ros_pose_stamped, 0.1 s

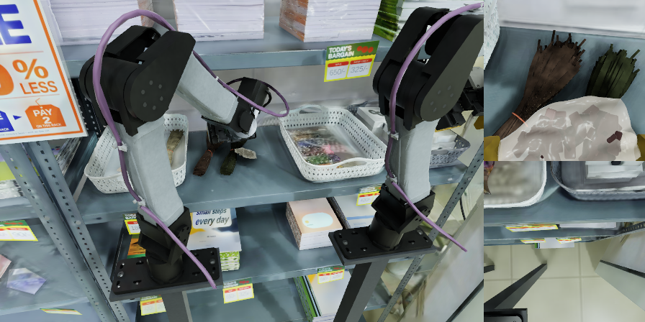R 106 -405 227, 47 -1 -88, -3 -100 -1, 93. L 349 62 120, 84 9 -53, 12 -99 1, 69. Camera -348 139 521, 80 -13 -59, -16 -99 0
right_pose: {position: {x: 0.1059, y: -0.4046, z: 0.2272}, orientation: {x: 0.970, y: -0.014, z: 0.244, w: 0.000}}
right_gripper: {position: 0.0930}
left_pose: {position: {x: 0.3491, y: 0.0619, z: 0.1204}, orientation: {x: -0.874, y: -0.054, z: -0.483, w: 0.023}}
left_gripper: {position: 0.0688}

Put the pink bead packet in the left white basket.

right_pose: {position: {x: 0.1059, y: -0.4044, z: 0.2274}, orientation: {x: 0.970, y: -0.014, z: 0.244, w: 0.000}}
left_pose: {position: {x: 0.3468, y: 0.0923, z: 0.1159}, orientation: {x: -0.878, y: -0.042, z: -0.477, w: 0.033}}
left_gripper: {position: 0.0642}
